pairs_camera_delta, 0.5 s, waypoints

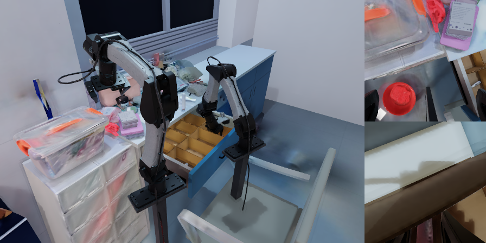R 222 86 1436, 41 70 59, 50 37 -79, 33. L -281 -97 889, -24 55 80, 82 -32 47, 98. Camera 702, 0 -84 -54

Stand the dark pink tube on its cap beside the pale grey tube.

R: position x=+1 y=+4 z=+3 rotation rx=+0.3 ry=+0.3 rz=+0.6 grip=-30 | L: position x=+0 y=+0 z=+0
